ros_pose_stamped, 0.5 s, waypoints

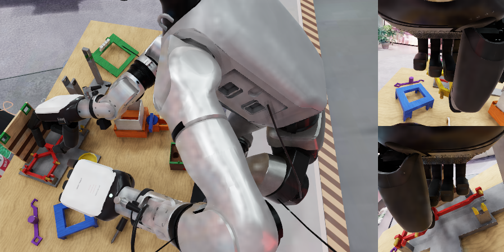R 355 119 227, 25 61 -75, 97 -21 15, 21, tips 6 94 209, -10 162 199, -14 79 131, -32 79 122, -51 87 115. L 175 195 291, 10 -60 -80, -94 21 -28, 59, tips -53 -79 191, -71 -190 183, -50 -79 119, -66 -78 108, -83 -83 96. Camera -54 359 879, 8 -48 -87, -99 -17 0
right_pose: {position: {x: 0.3552, y: 0.1185, z: 0.2272}, orientation: {x: -0.713, y: -0.608, z: -0.311, w: 0.161}}
right_gripper: {position: 0.0209}
right_thumb: {thumb_x: 0.0056, thumb_y: 0.0937, thumb_z: 0.2094}
right_index: {index_x: -0.0096, index_y: 0.1617, index_z: 0.1989}
right_middle: {middle_x: -0.0143, middle_y: 0.0786, middle_z: 0.1310}
right_ring: {ring_x: -0.0317, ring_y: 0.0794, ring_z: 0.1217}
right_little: {little_x: -0.0514, little_y: 0.0871, little_z: 0.1152}
left_pose: {position: {x: 0.1745, y: 0.1955, z: 0.2909}, orientation: {x: 0.558, y: -0.766, z: 0.286, w: 0.143}}
left_gripper: {position: 0.0587}
left_thumb: {thumb_x: -0.0527, thumb_y: -0.0794, thumb_z: 0.1906}
left_index: {index_x: -0.0710, index_y: -0.1901, index_z: 0.1834}
left_middle: {middle_x: -0.0497, middle_y: -0.0792, middle_z: 0.1191}
left_ring: {ring_x: -0.0656, ring_y: -0.0785, ring_z: 0.1080}
left_little: {little_x: -0.0833, little_y: -0.0833, little_z: 0.0958}

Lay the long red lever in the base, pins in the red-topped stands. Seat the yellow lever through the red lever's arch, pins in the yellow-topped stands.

right_pose: {position: {x: 0.3522, y: 0.1156, z: 0.2195}, orientation: {x: -0.719, y: -0.604, z: -0.302, w: 0.166}}
right_gripper: {position: 0.0000}
right_thumb: {thumb_x: 0.0058, thumb_y: 0.0929, thumb_z: 0.2092}
right_index: {index_x: -0.0095, index_y: 0.1610, index_z: 0.1988}
left_pose: {position: {x: 0.1749, y: 0.1956, z: 0.2912}, orientation: {x: 0.558, y: -0.766, z: 0.286, w: 0.142}}
left_gripper: {position: 0.0373}
left_thumb: {thumb_x: -0.0524, thumb_y: -0.0786, thumb_z: 0.1903}
left_index: {index_x: -0.0710, index_y: -0.1898, index_z: 0.1834}
